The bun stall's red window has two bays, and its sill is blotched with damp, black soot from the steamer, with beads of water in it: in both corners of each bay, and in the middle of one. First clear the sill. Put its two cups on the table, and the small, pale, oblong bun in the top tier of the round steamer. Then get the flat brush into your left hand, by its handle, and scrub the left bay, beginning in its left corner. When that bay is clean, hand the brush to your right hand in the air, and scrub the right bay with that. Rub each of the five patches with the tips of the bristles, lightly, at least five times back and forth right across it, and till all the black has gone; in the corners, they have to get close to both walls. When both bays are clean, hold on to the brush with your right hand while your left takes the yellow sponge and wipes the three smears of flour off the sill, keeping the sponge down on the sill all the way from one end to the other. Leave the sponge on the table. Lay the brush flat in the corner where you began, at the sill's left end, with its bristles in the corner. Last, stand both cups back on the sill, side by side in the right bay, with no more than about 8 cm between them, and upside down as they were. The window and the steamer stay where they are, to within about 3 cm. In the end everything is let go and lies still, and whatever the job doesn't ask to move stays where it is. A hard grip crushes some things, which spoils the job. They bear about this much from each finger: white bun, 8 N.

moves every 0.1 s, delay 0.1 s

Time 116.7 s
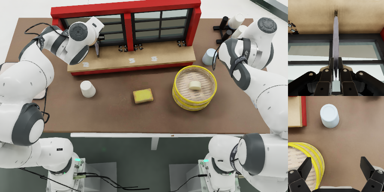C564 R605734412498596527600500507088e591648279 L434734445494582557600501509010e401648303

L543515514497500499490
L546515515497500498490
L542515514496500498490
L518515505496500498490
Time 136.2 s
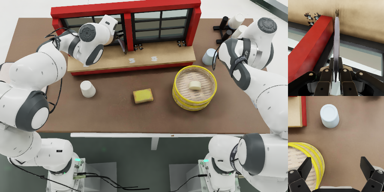C564 R605734412498596527600500507088e591648279 L463737450522578559594467510010e403650315

L453514480498501503490
L446511481498501504490
L456511482498501504490
L486510490498501504490
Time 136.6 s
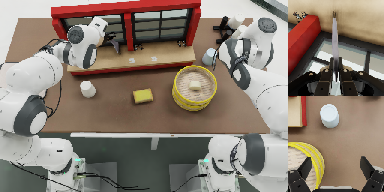C564 R605734412498596527600500507088e591648279 L451737448522578559594466510010e402649310

L515510497498501503490
L536512505498502503490
L535512507497501501490
L540514510497501500490
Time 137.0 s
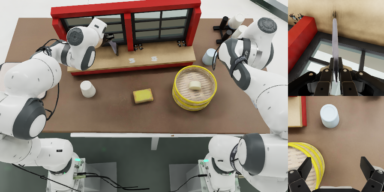C564 R605734412498596527600500507088e591648279 L453737446520578559595469509010e402649309

L543513513
L548514513
L540514512497500500490
L513516505497500500490
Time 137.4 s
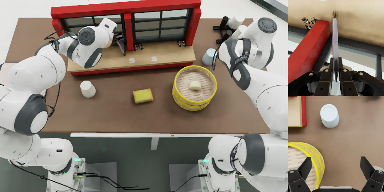C564 R605734412498596527600500507088e591648279 L464737447520578559595469509010e403650312

L488517499497501500490
L471518492497501500490
L469518491
L458516488498501503490
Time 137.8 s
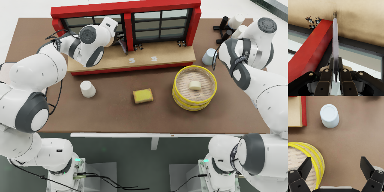C564 R605734412498596527600500507088e591648279 L464737448522578559594467509010e403650314

L451515485497500504490
L444515483497500504490
L455514483497501504490
L483514490497501504490
